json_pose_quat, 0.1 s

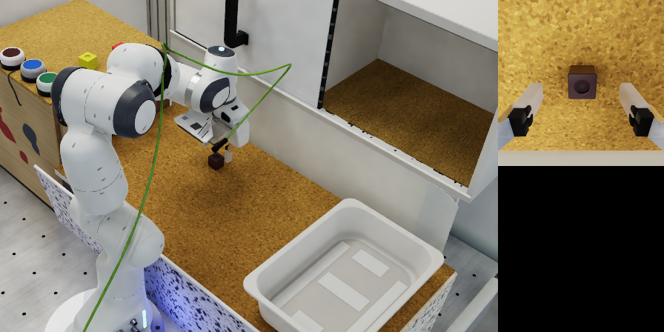R 438 109 57, 0 0 -100, -4 -100 0, 81. Camera -648 -904 1277, 59 48 -65, 67 -74 6
{"arm": {"position": [0.438, 0.109, 0.057], "rotation": [0.002, -1.000, 0.019, 0.002], "gripper": 0.081}}

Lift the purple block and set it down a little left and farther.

{"arm": {"position": [0.438, 0.109, 0.044], "rotation": [0.001, -1.000, 0.018, 0.000]}}
